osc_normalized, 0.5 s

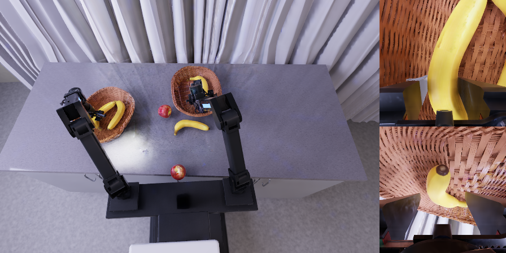R 534 -135 57, 74 -16 -65, 1 97 -24, 66. L 440 469 24, 15 -6 -99, -35 -94 0, 43. Camera -199 -49 1052, 47 0 -88, -5 -100 -2

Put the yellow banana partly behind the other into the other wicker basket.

[0.159, -0.096, -0.169, -0.038, -0.121, -0.269, -0.58, 0.000, 0.002, 0.001, 0.002, 0.002, 0.004, -0.36]
